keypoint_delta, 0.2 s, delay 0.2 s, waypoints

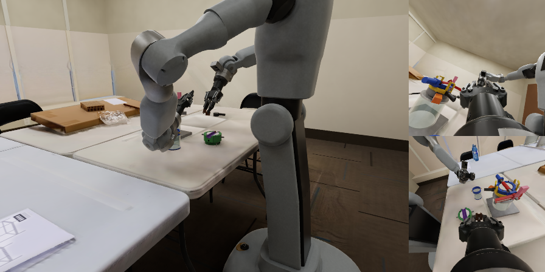R 8 249 1226, -39 71 -59, -73 16 66, 25. L -64 149 1120, 32 -38 87, 77 -43 -47, 32. Camera 371, 0 29 96, 100 0 0

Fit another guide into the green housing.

R486479501474474493511470459 L499499501501501500501501499
